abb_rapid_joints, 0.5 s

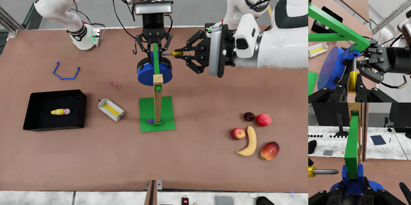R joints 42 8 18 -99 -62 126 86, 487 21 476, 83 4 -56, 7 -100 2, 31. L joints -56 16 44 -84 -68 80 56, 493 105 522, -37 -77 -52, -77 -5 63, 16. Camera 819 26 939, -33 -2 -94, 0 100 -2
T_ROB_R: MoveAbsJ [42.0,7.5,18.4,-99.0,-62.1,125.5,85.9], vmax, fine, tool0;
T_ROB_R: g_MoveTo 31.1;
T_ROB_L: MoveAbsJ [-56.1,16.4,44.4,-83.9,-67.9,80.0,55.6], vmax, fine, tool0;
T_ROB_L: g_MoveTo 15.6;

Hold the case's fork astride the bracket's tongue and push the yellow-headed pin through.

T_ROB_R: MoveAbsJ [41.6,7.2,18.4,-99.6,-62.4,126.4,87.1], vmax, fine, tool0;
T_ROB_R: g_MoveTo 0.0;
T_ROB_L: MoveAbsJ [-56.0,16.4,44.3,-83.9,-67.9,80.0,55.6], vmax, fine, tool0;
T_ROB_L: g_MoveTo 0.0;
